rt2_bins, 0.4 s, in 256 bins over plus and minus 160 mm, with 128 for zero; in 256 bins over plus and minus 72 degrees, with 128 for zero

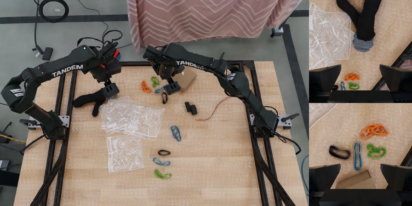R 229 -15 85, 5 10 -99, 89 44 9, 79. L 195 224 143, 11 -12 -99, 89 45 4, 79. Camera -276 23 1043, 38 0 -92, -1 -100 0

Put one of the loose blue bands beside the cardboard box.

0 128 128 130 128 128 128 0 128 128 128 128 128 128 0
